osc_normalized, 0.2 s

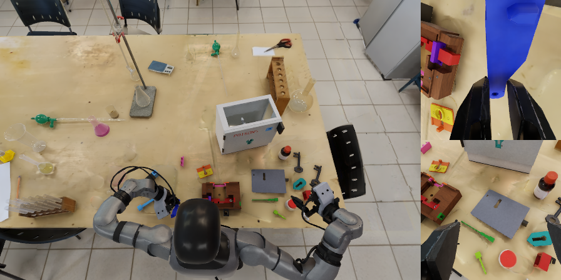R 168 -342 251, 68 42 -61, 51 -86 -2, 80. L 159 129 75, -19 -54 -82, -31 82 -48, 15. Camera -12 -25 1024, 44 1 -90, 0 -100 -1

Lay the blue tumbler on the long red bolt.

[0.000, 0.000, 0.000, 0.000, 0.000, 0.000, -1.00, -0.011, -0.069, 0.052, -0.198, 0.218, 0.234, 1.00]
